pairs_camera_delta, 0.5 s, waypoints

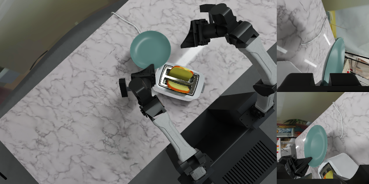R 198 -191 1039, -77 -1 64, 62 -24 75, 47. L 62 -111 1102, -5 -76 65, -9 -64 -76, 4. Camera 1320, -1 -6 -100

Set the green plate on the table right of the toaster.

R: position x=+0 y=+0 z=+0 grip=-1 | L: position x=+7 y=-15 z=-12 rotation rx=+2.2 ry=-1.1 rz=+2.2 grip=-4
